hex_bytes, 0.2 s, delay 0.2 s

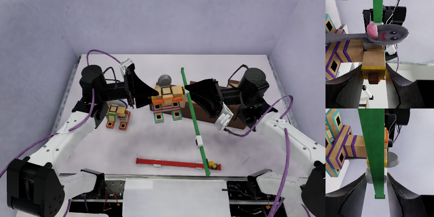R 72 516 363, -99 0 -13, 0 -100 2, 31. L -36 514 352, 99 2 17, 2 -100 1, 31. Camera 836, -2 86 51, 100 2 0

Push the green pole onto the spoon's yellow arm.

8377E581280383B7FEFFF8057F2851800800800FFF
